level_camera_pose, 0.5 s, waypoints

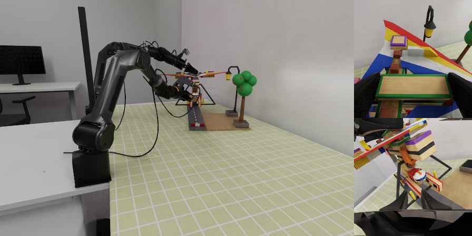R 50 178 1069, 47 18 86, 77 39 -50, 24. L 106 63 1175, 90 44 -4, -4 -1 -100, 95. Camera 319, 0 28 96, 100 -1 0
R513544517547518586577539450024 L526516544590544496496499400095

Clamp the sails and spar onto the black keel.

R512544517547518586577539450024 L526521544587548495495497400054
